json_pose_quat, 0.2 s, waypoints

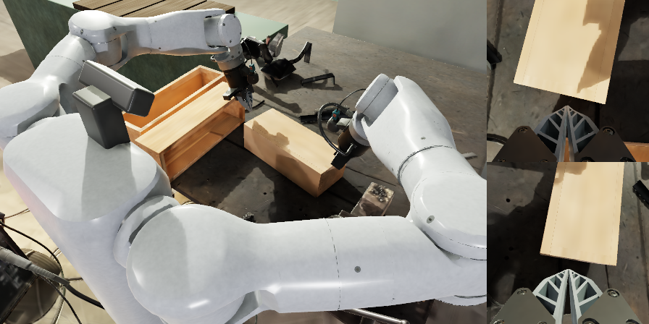R 514 -136 144, 25 34 -91, 96 2 27, 0. L 561 199 119, 17 -30 -94, -98 -11 -14, 0. Camera -103 -355 706, 55 48 -68, 66 -76 0
{"right": {"position": [0.514, -0.136, 0.144], "rotation": [0.027, -0.665, -0.715, -0.213], "gripper": 0.000}, "left": {"position": [0.561, 0.199, 0.119], "rotation": [0.054, 0.725, -0.667, 0.167], "gripper": 0.000}}

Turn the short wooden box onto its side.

{"right": {"rotation": [0.028, -0.666, -0.714, -0.214]}, "left": {"position": [0.543, 0.199, 0.080], "rotation": [0.051, 0.716, -0.663, 0.214]}}
